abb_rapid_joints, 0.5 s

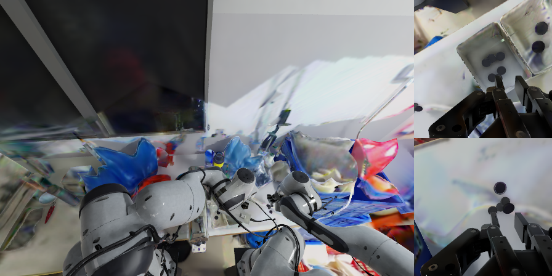R joints 43 -56 -87 -161 -76 121 27, 294 -407 71, 0 0 -100, 13 99 1, 27. L joints -64 -8 6 -145 0 137 -38, 239 -133 176, 0 0 -100, 37 93 0, 22. Camera -52 35 1065, 65 -3 -76, 0 -100 3
T_ROB_R: MoveAbsJ [42.6,-56.0,-87.5,-161.5,-75.9,121.3,26.6], vmax, fine, tool0;
T_ROB_R: g_MoveTo 26.6;
T_ROB_L: MoveAbsJ [-64.2,-8.2,6.0,-144.5,0.5,137.0,-38.3], vmax, fine, tool0;
T_ROB_L: g_MoveTo 22.3;

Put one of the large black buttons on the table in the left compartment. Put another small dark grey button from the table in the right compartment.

T_ROB_R: g_MoveTo 26.8;
T_ROB_L: MoveAbsJ [-64.2,-10.0,6.0,-143.3,1.0,133.6,-38.7], vmax, fine, tool0;
T_ROB_L: g_MoveTo 22.6;
